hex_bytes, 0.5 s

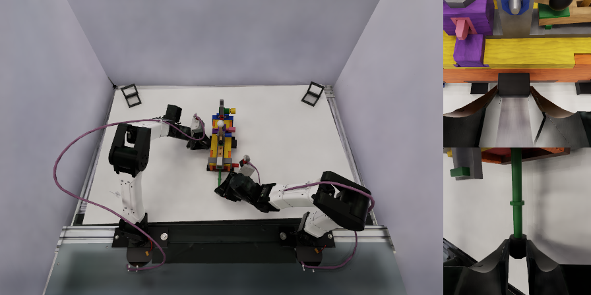R -13 924 355, -56 62 55, 74 67 -1, 20. L -70 916 570, 94 35 -5, -5 -1 -100, 34. Camera 961, -1 86 51, 100 1 0

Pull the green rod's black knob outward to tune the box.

8097FF8077FA80B80DFFF8048018087FD7FF80AFFF
